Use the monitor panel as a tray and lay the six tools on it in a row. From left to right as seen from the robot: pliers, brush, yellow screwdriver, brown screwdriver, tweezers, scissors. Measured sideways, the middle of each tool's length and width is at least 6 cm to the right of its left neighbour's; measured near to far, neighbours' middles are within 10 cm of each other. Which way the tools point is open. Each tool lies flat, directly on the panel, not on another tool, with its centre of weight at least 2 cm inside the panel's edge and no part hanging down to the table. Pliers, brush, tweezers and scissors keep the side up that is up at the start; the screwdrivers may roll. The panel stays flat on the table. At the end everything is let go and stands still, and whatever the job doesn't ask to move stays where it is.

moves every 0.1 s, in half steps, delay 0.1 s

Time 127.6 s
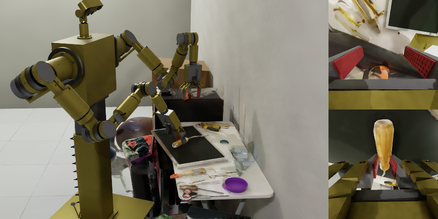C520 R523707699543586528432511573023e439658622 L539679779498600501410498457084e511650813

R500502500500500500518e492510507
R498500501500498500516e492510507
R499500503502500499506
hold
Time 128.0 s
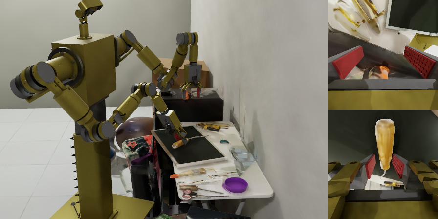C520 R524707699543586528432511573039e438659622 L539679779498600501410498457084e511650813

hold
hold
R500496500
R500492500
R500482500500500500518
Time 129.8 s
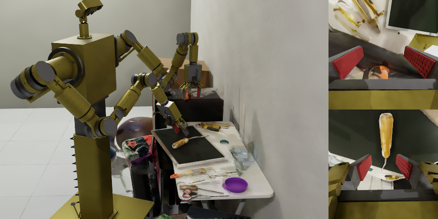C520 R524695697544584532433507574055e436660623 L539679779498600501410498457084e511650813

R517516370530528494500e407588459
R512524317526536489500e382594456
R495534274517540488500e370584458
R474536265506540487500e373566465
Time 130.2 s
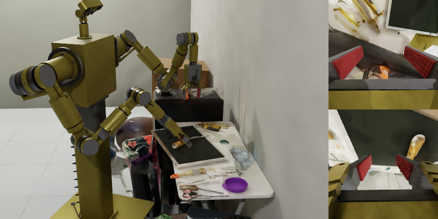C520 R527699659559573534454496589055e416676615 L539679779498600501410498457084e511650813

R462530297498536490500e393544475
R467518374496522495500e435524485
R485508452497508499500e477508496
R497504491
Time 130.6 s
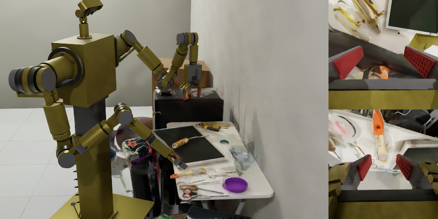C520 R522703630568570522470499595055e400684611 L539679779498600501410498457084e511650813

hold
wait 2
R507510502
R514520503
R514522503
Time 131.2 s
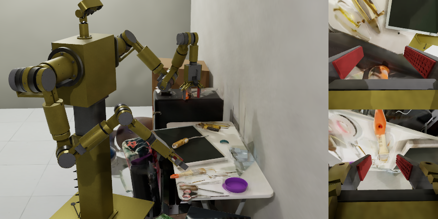C520 R523705630568570522470500595055e400684610 L539679779498600501410498457084e511650813

R511518502e500498477
R504520501e494498472
R499524496
R499520498
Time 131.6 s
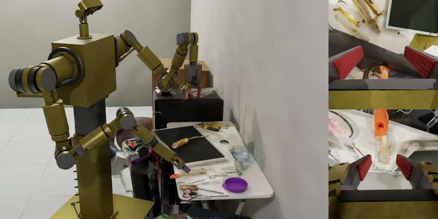C520 R525709631568570522470500595055e399684608 L539679779498600501410498457084e511650813

R500518500
R500516500
R500512500
R499510498e495500487
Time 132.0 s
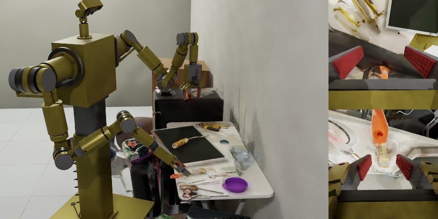C520 R525712631568570522470500595055e397684608 L539679779498600501410498457084e511650813

R497506499500500500460e497500486
R497502499500500500460
R500500500500500500460
R500500500500500500472
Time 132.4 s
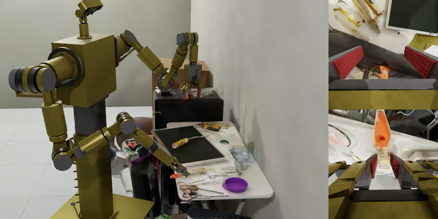C520 R525713631568570522470500595029e397684606 L539679779498600501410498457084e511650813

R500500500500500500472
R500500500500500500472
R500488500
R500476500
R503470501
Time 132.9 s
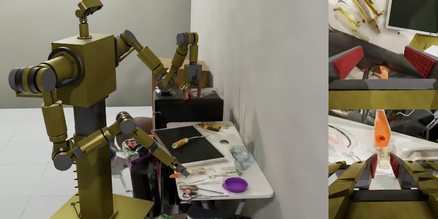C520 R525711630568570521470500595029e398684606 L539679779498600501410498457084e511650813

R503472501
R502476499
R500486500
hold
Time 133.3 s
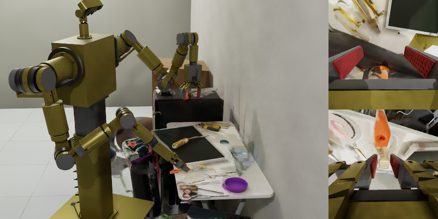C520 R525707630568570521470500595029e400683606 L539679779498600501410498457084e511650813

hold
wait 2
R508498521502498499490e510498503
R527490573506490500490e533490509
R544478639510480498490e561478516
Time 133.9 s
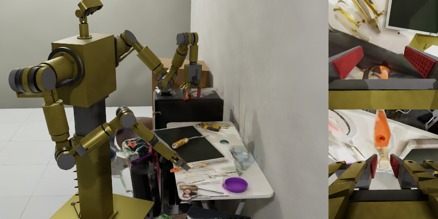C520 R527706638567570525467498594029e404681607 L539679779498600501410498457084e511650813

R551466692512472498490e583466523
R541462725510466498490e596454531
R526460735506464498490e603440537
R507464725500466500490e602430540
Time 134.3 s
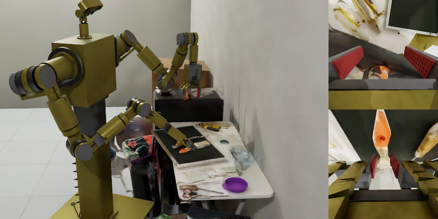C520 R535699685559566546445491583028e422672613 L539679779498600501410498457084e511650813

R495474698496470499490e594422542
R488484662491474499490e581422541
R488494619489480500490e563430539
R493498579490488497490e544444529
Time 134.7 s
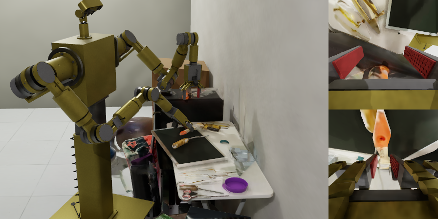C520 R533696721549569553430495571028e438658620 L539679779498600501410498457084e511650813

R496500542493494498490e525466516
R498500513e509488507
hold
hold
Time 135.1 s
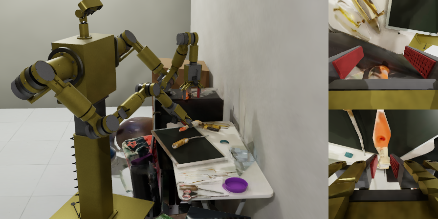C520 R533696726548570552429497570028e443653624 L539679779498600501410498457084e511650813

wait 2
R500512500
R500524500
R499528498e475530520
R500528500e472534527
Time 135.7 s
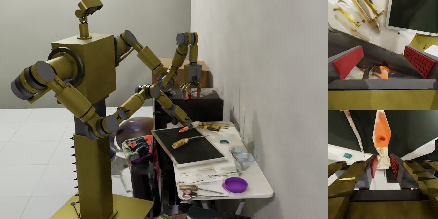C520 R533699726548570552428498569028e441654625 L539679779498600501410498457084e511650813

R497528503
R498528501
R500518500
R500516500e483516517
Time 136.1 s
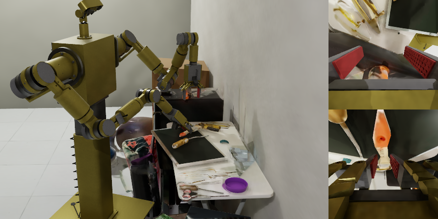C520 R533704727548570552428497570028e438659628 L539679779498600501410498457084e511650813

R500520500e481520518
R497514503
R499508498
R499504498500500500518
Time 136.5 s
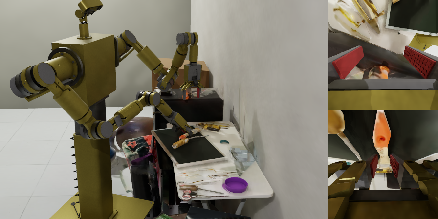C520 R533707727548570552428497570028e436661630 L539679779498600501410498457084e511650813

R500502500500500500518
R500502500500500500517
R500500500500500500507
hold
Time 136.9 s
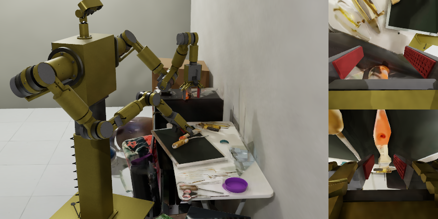C520 R533707727548570552428497570044e436661630 L539679779498600501410498457084e511650813

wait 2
R500488500
R500476500
R502472499
R502472499
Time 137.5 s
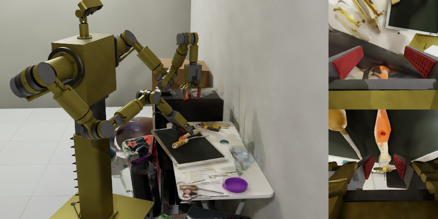C520 R533704726548571552428497570044e436660629 L539679779498600501410498457084e511650813

R500476500
R500476500
R501474502
R501472502
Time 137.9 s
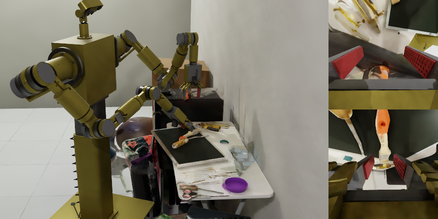C520 R533699726548570552428497570044e438658629 L539679779498600501410498457084e511650813

R500470500
R502476499
R503488501
hold
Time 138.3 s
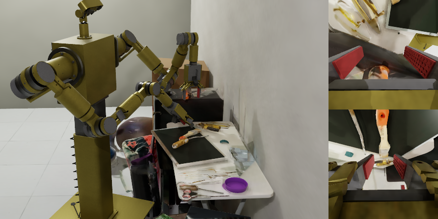C520 R533694726548570552428497570044e440656628 L539679779498600501410498457084e511650813

hold
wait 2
R514508469496504501500e502498493
R548532387484516508500e511488477
R579550288472530517500e520474461
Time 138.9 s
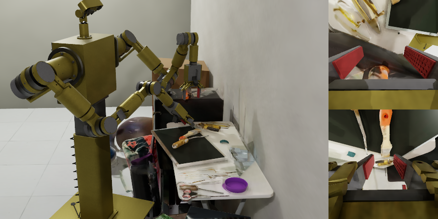C520 R537697716548574546432499573044e442654625 L539679779498600501410498457084e511650813

R582550211468542524500e524464444
R554536174469546532500e526456437
R512516174476546539500e525448435
R473494214486544537500e520448437
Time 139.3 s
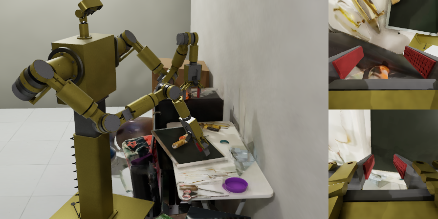C520 R548706648537592512459505591044e446646614 L539679779498600501410498457084e511650813

R447482272493536534500e514452446
R445480343499526528500e511460460
R466484417502516516500e506474476
R488492472502506506500e501490491
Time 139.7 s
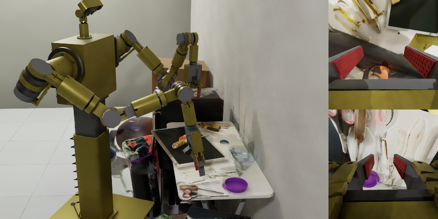C520 R537703611518598503479501598044e449638605 L539679779498600501410498457084e511650813

R499498496
hold
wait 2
R502508499
R502516499
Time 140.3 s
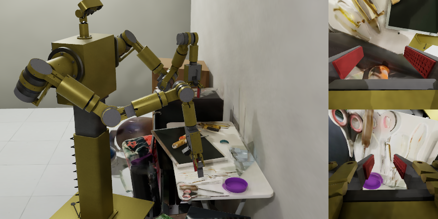C520 R537704611518598504479500598044e449637604 L539679779498600501410498457084e511650813

R502518499
R503516501e498498482
R502514499e498496477
R500512494
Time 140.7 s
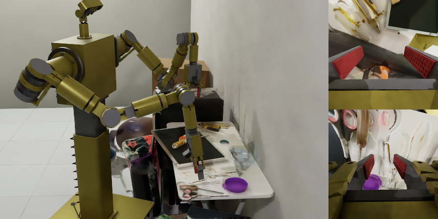C520 R538707612518598504478500598044e449637603 L539679779498600501410498457084e511650813

R500510500
R498510501
R500510500
R500510500e498496482
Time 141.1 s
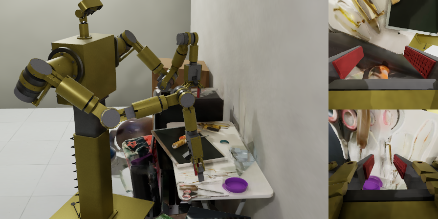C520 R538709611518598504478500598044e449637601 L539679779498600501410498457084e511650813

R500508500e498494477
R498508494
R499506498
R500506500
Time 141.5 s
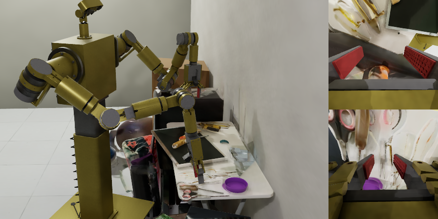C520 R538711611518598504478500598044e449636599 L539679779498600501410498457084e511650813

R500506500
R500506500
R500504500e499494485
R500504500e499492481
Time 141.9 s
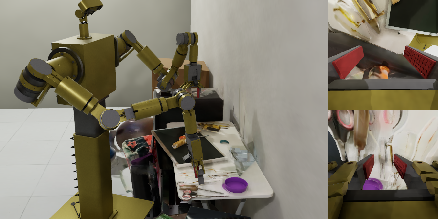C520 R538712612517598505478499598044e448636599 L539679779498600501410498457084e511650813

R499504496
R499504498
hold
R500504500
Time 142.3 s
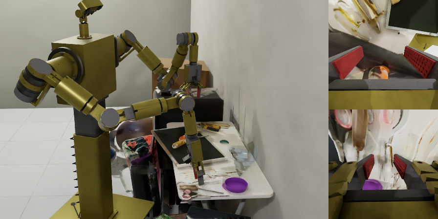C520 R538712611518598504478500598044e448636597 L539679779498600501410498457084e511650813

R500506500
R500504500
R500504500e500494487
Re500494487
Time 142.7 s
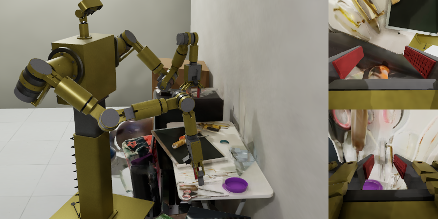C520 R538714612517598505478499598044e448636597 L539679779498600501410498457084e511650813

R501500496
hold
hold
hold
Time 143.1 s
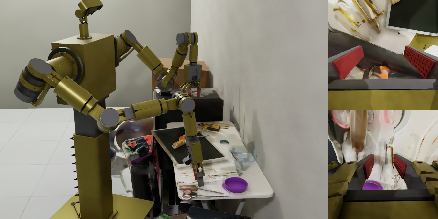C520 R538714611517598504478500598044e448635596 L539679779498600501410498457084e511650813

hold
R498502501
R500504500
R500504500500498500460
R500500500500498500460
R500500500500500500468
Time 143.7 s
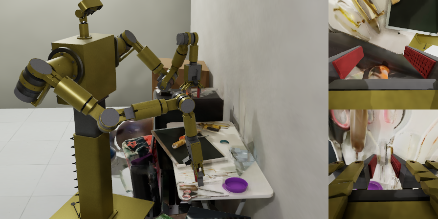C520 R538714611517598504478500598012e448635596 L539679779498600501410498457084e511650813

R500500500500500500488
R500500500500500500492
R500500500500500500492
R500500500500500500492
R500488500
R500476500
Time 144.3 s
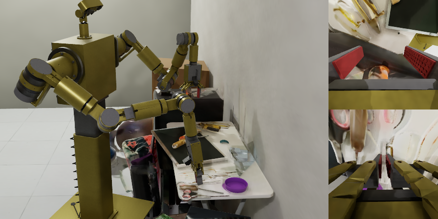C520 R538714611517598504478500597009e448635596 L539679779498600501410498457084e511650813

R500472500
R500472500
R502476499
R502488499e500488489
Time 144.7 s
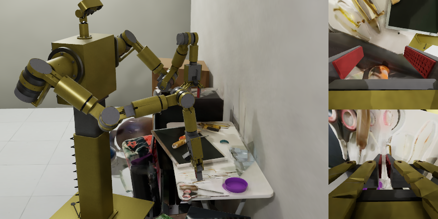C520 R538708611517598504478500597009e449633595 L539679779498600501410498457084e511650813

Re500494489
hold
hold
hold
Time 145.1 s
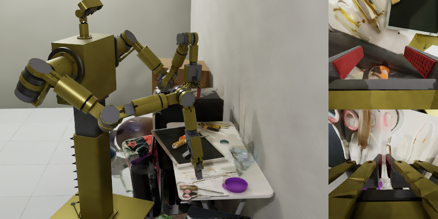C520 R537708611517598504478500598009e449632596 L539679779498600501410498457084e511650813

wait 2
R499498526e503502508
R490496595500494500492e508506527
R473492672500486500492e512510551
R450490714500484500492e514510567
R431490719500482500492e511510572
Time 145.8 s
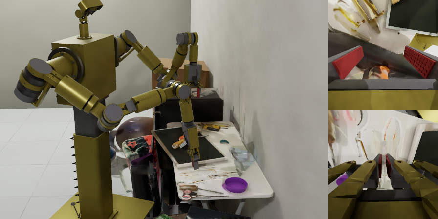C520 R532706643517598505472500596009e451633603 L539679779498600501410498457084e511650813

R426492682500482500492e508508563
R446494615502488499492e504504539
R477498542e500502513
R496500506
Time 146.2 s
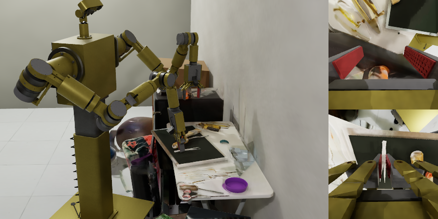C520 R521704670517598507463499593009e452634613 L539679779498600501410498457084e511650813

hold
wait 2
R503508501498498501492
R503516503498496501492
R501510504e491524516
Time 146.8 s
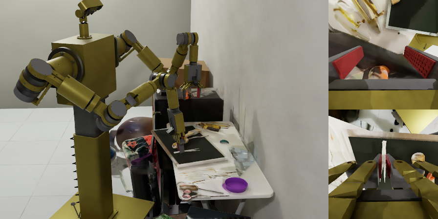C520 R521706669516598506463500593009e452635614 L539679779498600501410498457084e511650813

R500510500e489530517
R498516505
R499514503
R500508500
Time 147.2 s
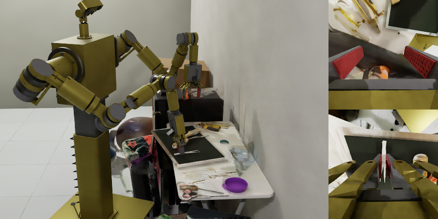C520 R521709669516598507463500593009e451638616 L539679779498600501410498457084e511650813

R500506500e493518509
R500504500500498500518e493516509
R498502505502500499518
R500500500500500500516
